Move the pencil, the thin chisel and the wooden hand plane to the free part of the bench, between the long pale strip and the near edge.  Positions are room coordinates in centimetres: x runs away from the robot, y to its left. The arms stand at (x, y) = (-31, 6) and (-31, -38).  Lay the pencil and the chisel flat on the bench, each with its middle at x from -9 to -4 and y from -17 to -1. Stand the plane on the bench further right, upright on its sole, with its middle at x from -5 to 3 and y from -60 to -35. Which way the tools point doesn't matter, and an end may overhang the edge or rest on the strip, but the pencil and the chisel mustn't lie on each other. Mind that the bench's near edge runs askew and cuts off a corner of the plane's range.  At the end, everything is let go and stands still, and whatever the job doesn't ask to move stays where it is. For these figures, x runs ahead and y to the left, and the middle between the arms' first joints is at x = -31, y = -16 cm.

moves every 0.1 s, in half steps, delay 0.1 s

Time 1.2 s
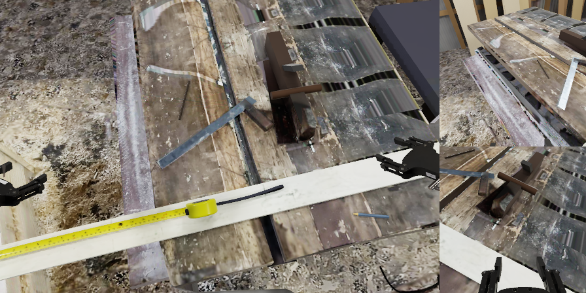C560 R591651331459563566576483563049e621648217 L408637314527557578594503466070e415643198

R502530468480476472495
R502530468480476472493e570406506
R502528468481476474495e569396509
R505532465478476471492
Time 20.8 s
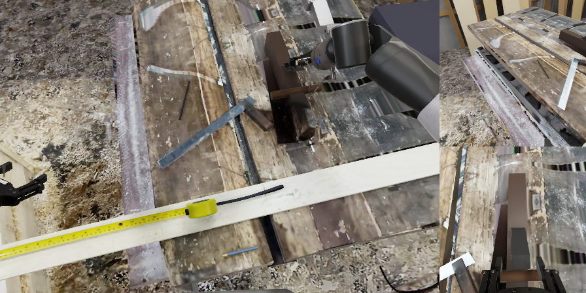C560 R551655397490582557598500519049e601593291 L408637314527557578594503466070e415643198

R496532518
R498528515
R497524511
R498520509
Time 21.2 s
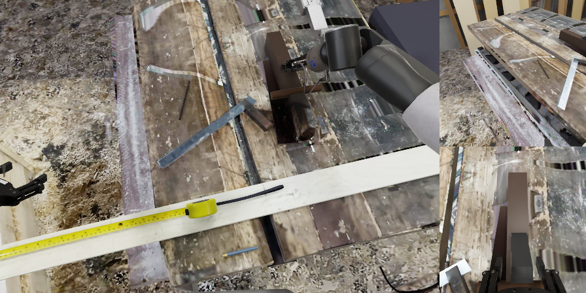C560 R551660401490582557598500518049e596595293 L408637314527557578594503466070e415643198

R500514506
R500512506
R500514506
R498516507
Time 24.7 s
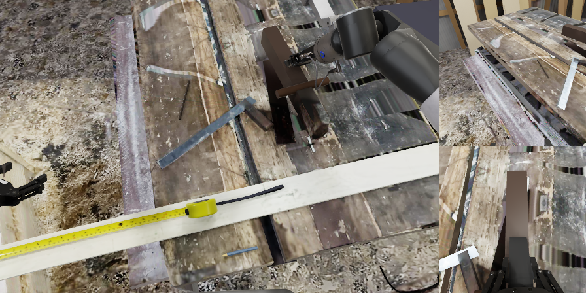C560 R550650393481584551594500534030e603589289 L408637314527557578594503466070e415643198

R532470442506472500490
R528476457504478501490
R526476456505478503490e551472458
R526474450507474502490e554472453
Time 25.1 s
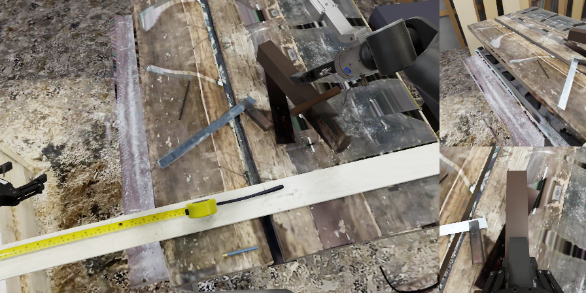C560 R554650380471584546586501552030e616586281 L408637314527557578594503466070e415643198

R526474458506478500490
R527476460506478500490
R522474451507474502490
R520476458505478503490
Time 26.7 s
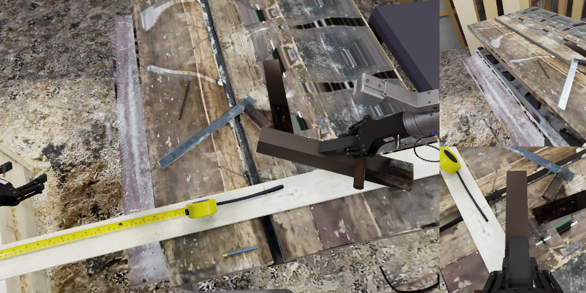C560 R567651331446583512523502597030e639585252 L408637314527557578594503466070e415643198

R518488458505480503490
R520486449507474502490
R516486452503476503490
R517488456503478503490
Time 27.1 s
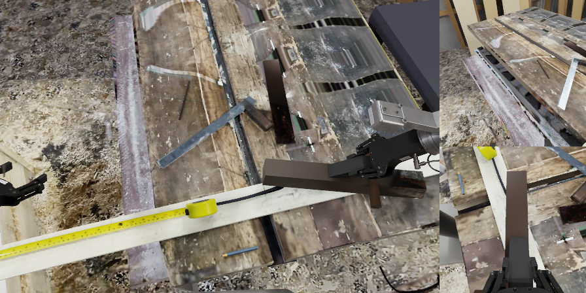C560 R570652321444583503508502600030e641587246 L408637314527557578594503466070e415643198

R520490449504474501490
R517492454504478501490
R514504459505480503490
R515514461505480503490
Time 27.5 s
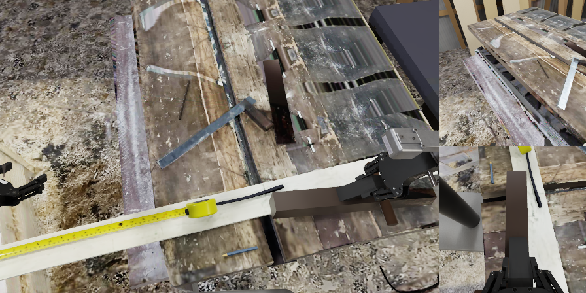C560 R573652309444583493490501599030e643589241 L408637314527557578594503466070e415643198

R511512470501486502490
R506516484501492502490
R504522493504494501490
R506524492
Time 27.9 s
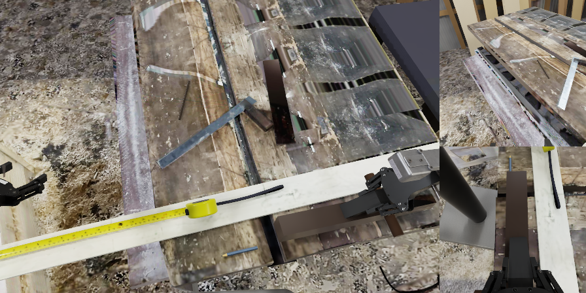C560 R575658302445583487478501598030e643591239 L408637314527557578594503466070e415643198

R503514497502498501490
R501510504
R500510508
R500510508
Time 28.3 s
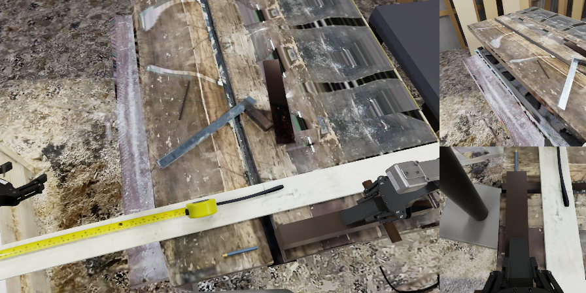C560 R576662301445582486477501597030e643591238 L408637314527557578594503466070e415643198

R500508508
R500508508
R500504508
R500502508
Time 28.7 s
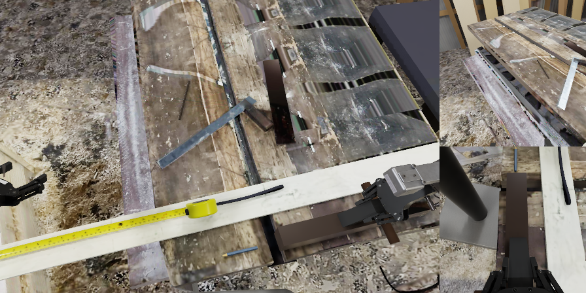C560 R576664301445582487477500597030e643592238 L408637314527557578594503466070e415643198

R500504508
R500504508
R500502508
R500502508
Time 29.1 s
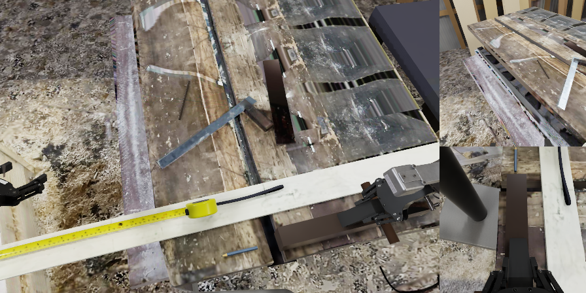C560 R575664301444582487477500597030e643592238 L408637314527557578594503466070e415643198

R500502508
R502502508
R502502508
R502502508
R502502508
R502502508
R502502508
R502502508
R502502508
R502502508
R502502508502500499521
R502502508502500499521
R502502506500502500518
R502500506
R502500506
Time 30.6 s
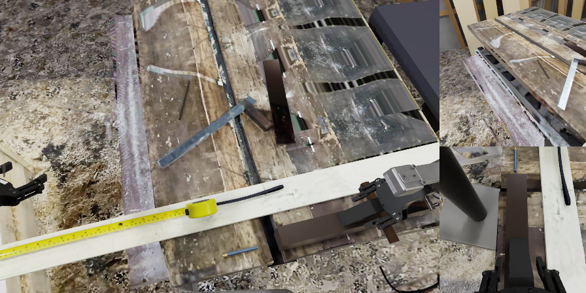C560 R575664301444582487477500597049e643592239 L408637314527557578594503466070e415643198

R502500508
R502500508
R501484504
R501466504
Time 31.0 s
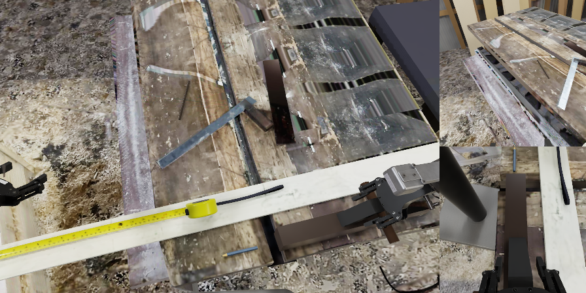C560 R576664301444582486477501597049e643591239 L408637314527557578594503466070e415643198

R500436506
R502416508
R503428510
R503448512506502498500
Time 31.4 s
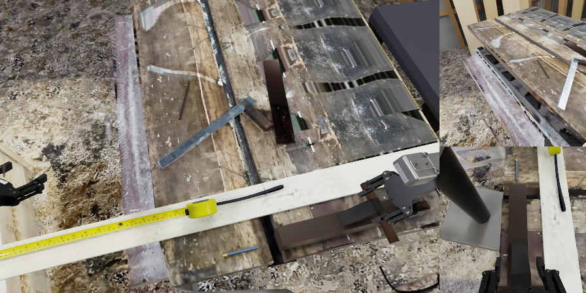C560 R575653301444581485477502597049e643590238 L408637314527557578594503466070e415643198

R503470512
R503484510
R501496504
hold
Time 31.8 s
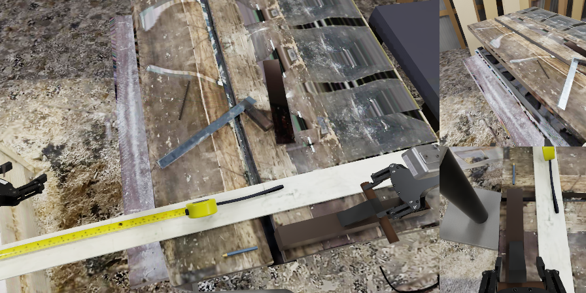C560 R575648302444582487478500597049e643586237 L408637314527557578594503466070e415643198

R501498504
R501498504
R501498504
R501498504
R501498504
R501498504
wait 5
L501500504e501502502
L501504512501498496500e502506508
L505508526503496489500e504512515
L508514539506496482500e507518525
L513520550505496478500e509522535
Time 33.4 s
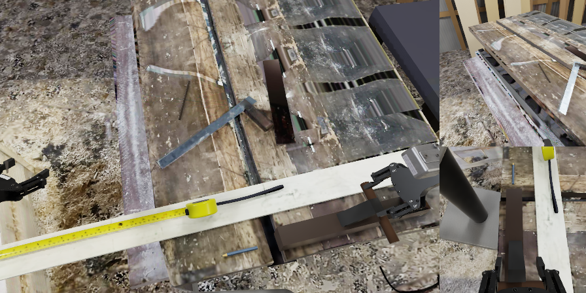C560 R575648302444582487478500597049e643586237 L409639319529554579595497468070e416645201

L519524563504494474500e512526544
L528528575503494470500e514528552
L541532584502496468500e516528560
L553536592500496467500e518526570
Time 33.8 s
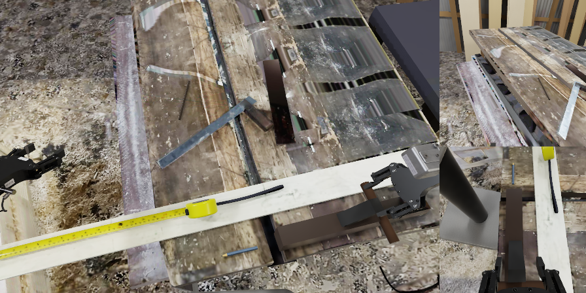C560 R575648302444582487478500597049e643586237 L413643331534547582594482471070e417649209

L567540598496498468500e518522578
L583542604492500471500e520518586
L598542607487502474500e521512594
L616542602484504477500e522504598
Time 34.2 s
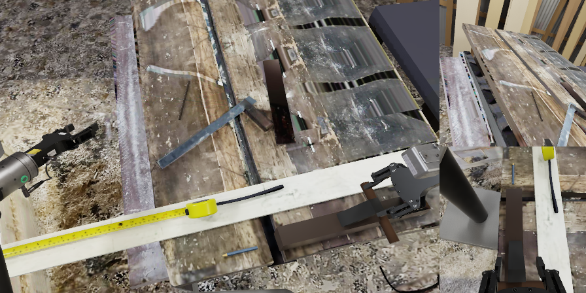C560 R575648302444582487478500597049e643586237 L426652350541542581589462475070e421653224

L627540597481508482500e522496600
L635540589479510489500e525488603
L637534580477512498500e525478603
L636532568477512506500e524470601
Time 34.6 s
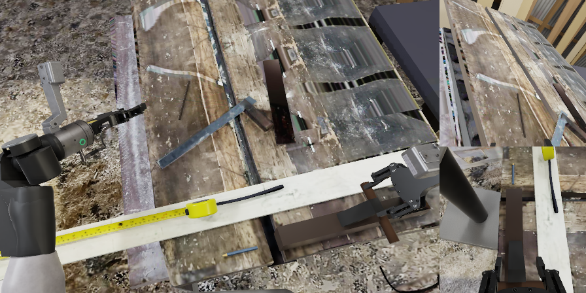C560 R575648302444582487478500597049e643586237 L450661369549549572583449479070e426651243

L622528557478512512500e525460597
L609528544478512520500e526454592
L588524537478510526500e525446588
L570516529481510530500e523442581
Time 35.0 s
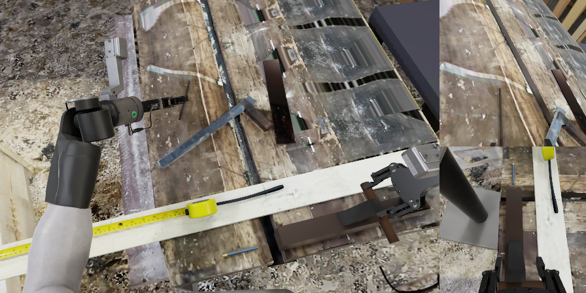C560 R575648302444582487478500597049e643586237 L473668379547565559587454481070e430644262

L546510525486506535500e523440571
L525506523489504536500e521440563
L508500521489502536500e521440555
L491494521491500536500e519442549
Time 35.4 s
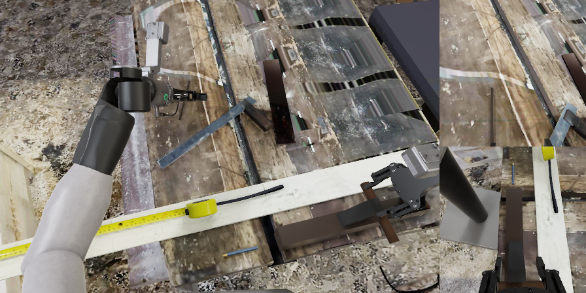C560 R575648302444582487478500597049e643586237 L480671383529582549596476483070e435632276

L482486519496498532500e516448539
L477484516497498530500e512454530
L477484514498498525500e510462524
L482486511498498517500e508472516
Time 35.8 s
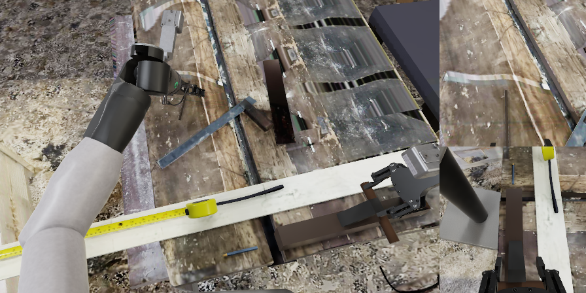C560 R575648302444582487478500597049e643586237 L477669386513587547599494484070e437623282

L489492507499500511500e504484509
L495496503e503494503
hold
hold
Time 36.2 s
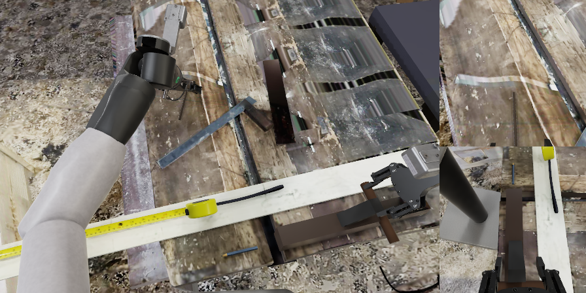C560 R575648302444582487478500597049e643586237 L475668387507588546599501484070e439620284

hold
hold
L501504502500500500487
L501508502500500500487
L501516504500498500477
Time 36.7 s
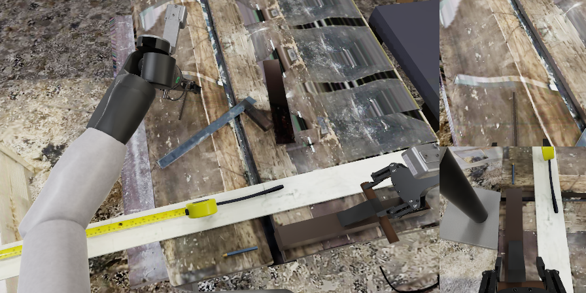C560 R575648302444582487478500597049e643586237 L475668388507588546599500485059e439619285

L500524506500500500484e491480504
L500532508500500500477e489474507
L486528510501498504484
L489518507501500502490
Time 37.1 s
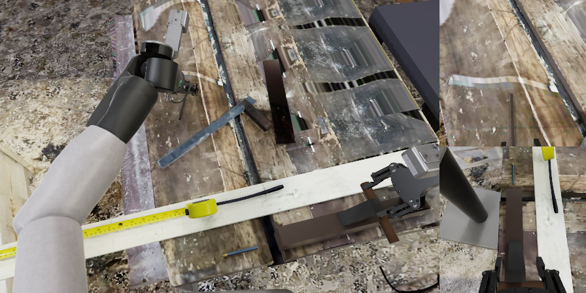C560 R575648302444582487478500597049e643586237 L475673389507588547599500485032e438617285

L493520506498500501489
L496522507500500500491
L498520507501500502494e502486506
L500520506e504482507
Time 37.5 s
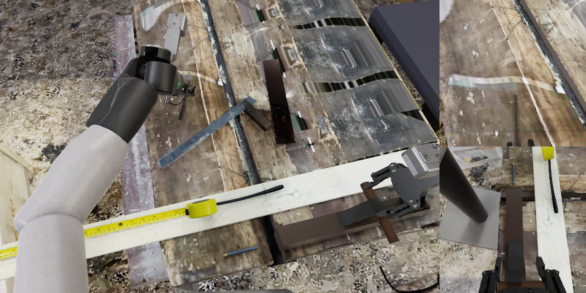C560 R575648302444582487478500597049e643586237 L475677390508588546599499485022e439617286

L496516509
L498516509
L500516506
L499514504
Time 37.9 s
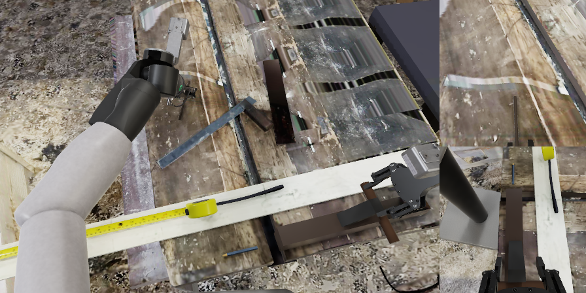C560 R575648302444582487478500597049e643586237 L475680392507588546599500485021e441615287

L499512504
L502512506
L500512506e508486506
L500510506e506486507
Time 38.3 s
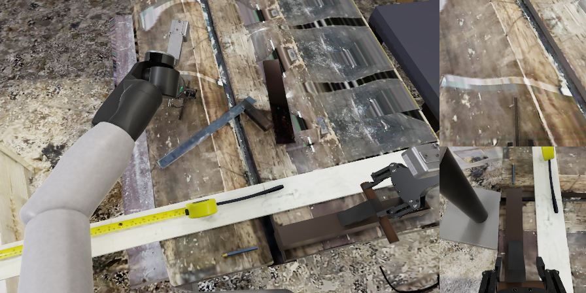C560 R575648302444582487478500597049e643586237 L475683393508588546599500485021e442615287

L495508505
L499508504
L499510504
L499510504
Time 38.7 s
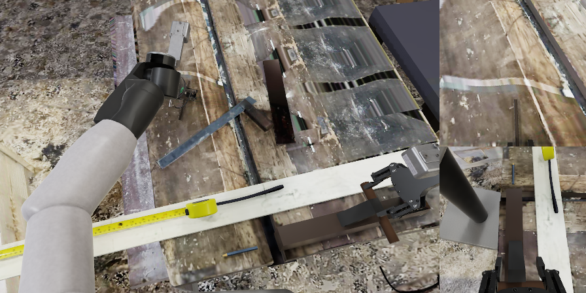C560 R575648302444582487478500597049e643586237 L475685394507588546599500485021e444613288

L499506504
L501506504
L499508504
L499508504
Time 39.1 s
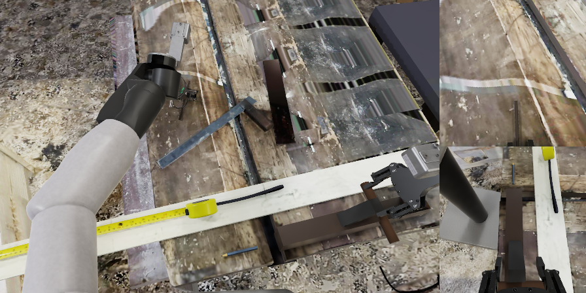C560 R575648302444582487478500597049e643586237 L475686395507588546599500485021e445613289

L499508502
L501506502
L500504500500500500492
L500504500500500500492
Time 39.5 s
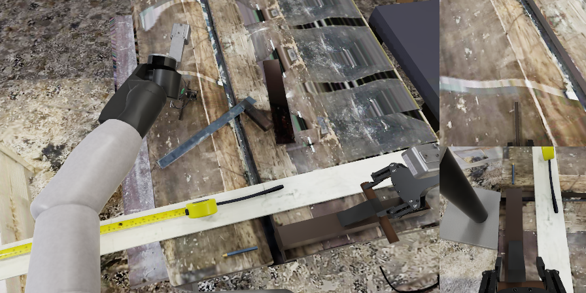C560 R575648302444582487478500597049e643586237 L475687395507588546599500485020e446613289

L500504500500500500490e499490502
L498506499500500500494e499490502
L496502499501500502489
L496502501501500502493
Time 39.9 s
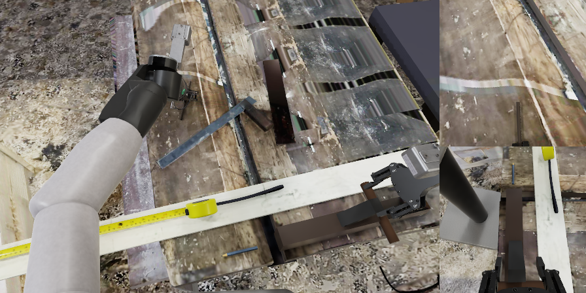C560 R575648302444582487478500597049e643586237 L475688395507588546599500485005e446612289

hold
hold
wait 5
L499496498
L499494498
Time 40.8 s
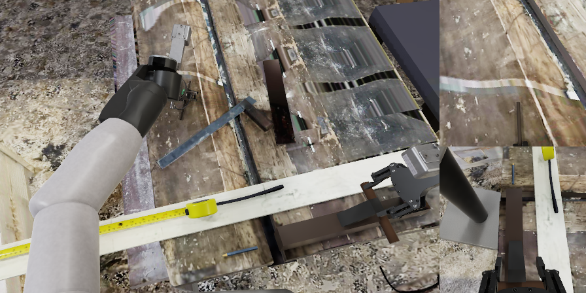C560 R575648302444582487478500597049e643586237 L475687395506588547599501485005e446612289

L501484498
L501474498
L501466498499502498496
L503466495
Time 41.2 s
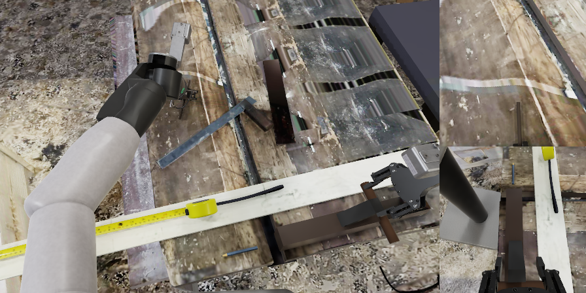C560 R575648302444582487478500597049e643586237 L475685394506589546599501484005e445611289

L501464496501504498496
L502464493
L500470494
L504470493502504499496
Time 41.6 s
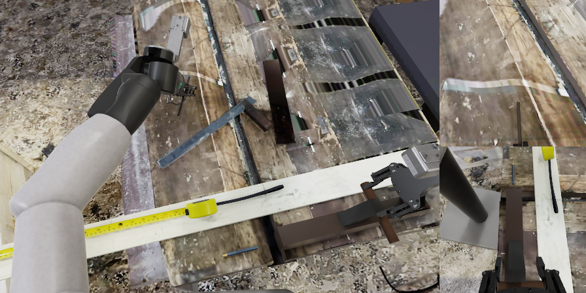C560 R575648302444582487478500597049e643586237 L475679393508588546598500482005e440609288

L504470491500506500496e479474497
L502466491499506498496e479470497
L496464493
L499468490502504499496
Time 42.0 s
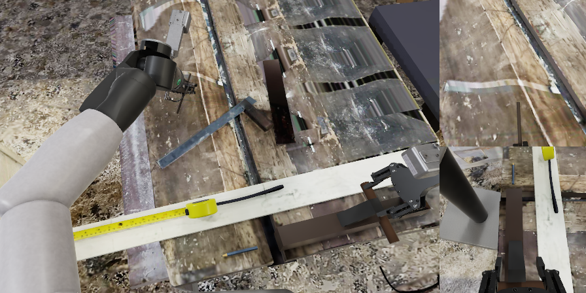C560 R575648302444582487478500597049e643586237 L476674391510589545598500479005e437606288

L503468489502506499496
L504466491
L503468489500506500496e482472494
L504470484499508498496e478468493
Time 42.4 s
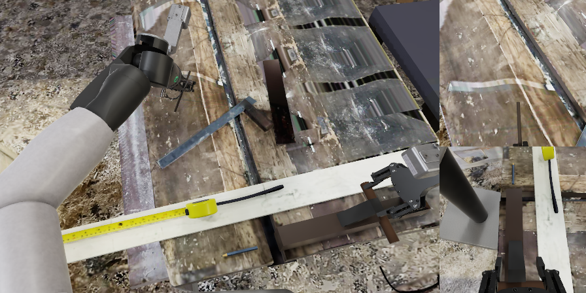C560 R575648302444582487478500597049e643586237 L476669389511589545597500476005e434603287

L498470484502508499496
L498470484502508499496
L502472483500508500496
L502472483500508500496
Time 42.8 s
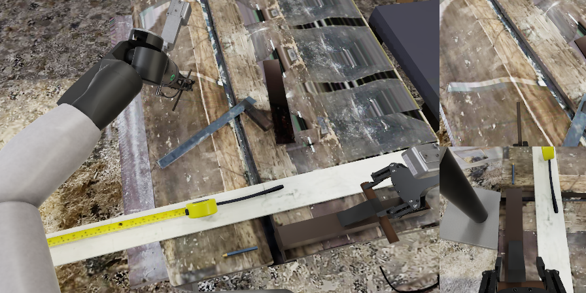C560 R575648302444582487478500597049e643586237 L476663385514588545595500470005e429598285

L502474485500506500496e483468492
L503478481500508500496e480466489
L500480477502512501496
L499484473502512499496
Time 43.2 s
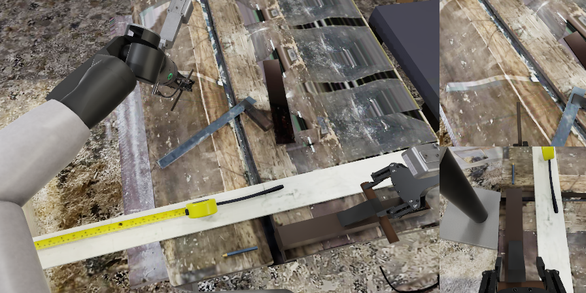C560 R575648302444582487478500597049e643586237 L477659382516589544594500465005e426594284

L501486471500510500496
L503484470500512500496e479472485
L504484474500512500496e482468486
L498488476501510502496
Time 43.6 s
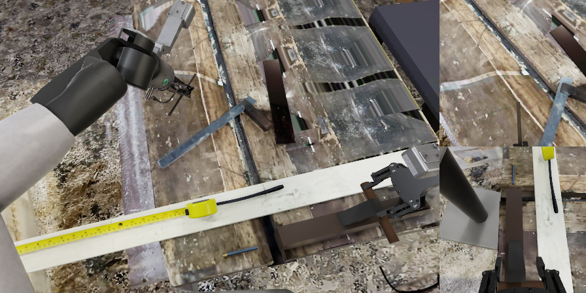C560 R575648302444582487478500597049e643586237 L478657376520588542591500458005e422591281

L501494473500512500496
L502500468500512500496
L502500468500512500496
L504498468500514500496e481476482
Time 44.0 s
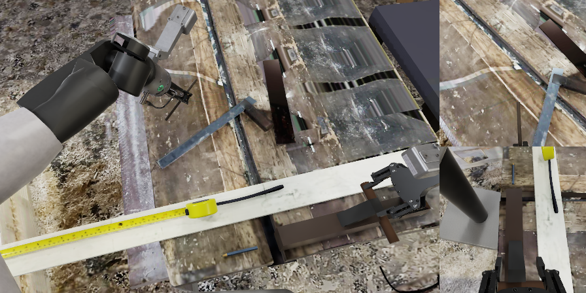C560 R575648302444582487478500597049e643586237 L478656370523589540586500450005e418588277

L502498468500514500496e483472482
L498496478502508499496
L500498477500508500496
L503500472500512500496
